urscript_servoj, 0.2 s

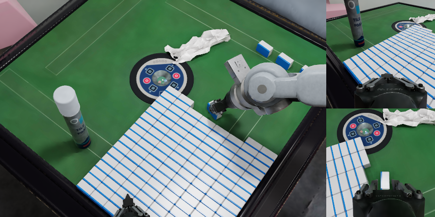R joints -36 11 -29 108 113 -27 43, 436 -426 41, 42 -9 -90, -23 -97 -1, 34. L joints 36 -54 54 -112 -63 17 -47, 417 -74 41, 67 -46 -59, -57 -82 0, 0. Camera 137 76 987, 36 -36 -86, -70 -72 0
servoj([-0.6355, 0.1942, -0.5130, 1.8883, 1.9668, -0.4744, 0.7549]) # right
rq_move(170) # right
servoj([0.6200, -0.9387, 0.9406, -1.9538, -1.1045, 0.2989, -0.8261]) # left
rq_move(255) # left

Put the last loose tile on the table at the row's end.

servoj([-0.6366, 0.2271, -0.5198, 1.8497, 1.9483, -0.4837, 0.7513]) # right
rq_move(231) # right
